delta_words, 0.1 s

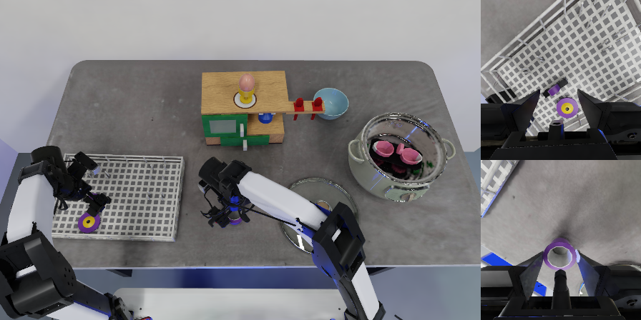R -12 862 281, -1 100 0, 72 1 70, 62. L -408 841 319, 6 97 22, 81 8 -59, 75. Camera 915, 1 89 46, 100 -1 0

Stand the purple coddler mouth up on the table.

R down 4 away 1 tipaway 0 close 35 L left 19 up 8 near 58 tipnear 12 ccw 7 tipleft 3 open 1
